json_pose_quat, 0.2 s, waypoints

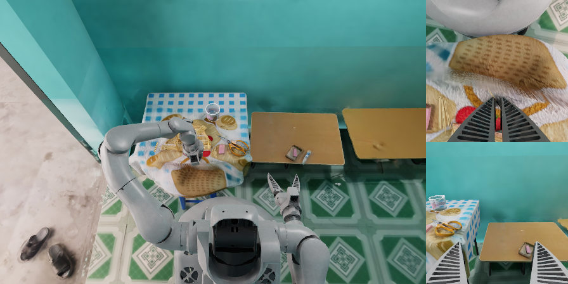R 343 -258 343, 93 -1 -36, -2 -100 -2, 119. L 476 166 250, 10 -6 -99, -20 98 -8, 9. Camera -154 41 1502, 51 3 -86, 2 -100 -2
{"right": {"position": [0.343, -0.258, 0.343], "rotation": [0.003, -0.823, 0.012, -0.568], "gripper": 0.119}, "left": {"position": [0.476, 0.166, 0.250], "rotation": [0.048, -0.103, 0.993, -0.033], "gripper": 0.009}}

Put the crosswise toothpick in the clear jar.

{"left": {"position": [0.475, 0.168, 0.250], "rotation": [0.047, -0.055, 0.997, -0.028], "gripper": 0.010}}
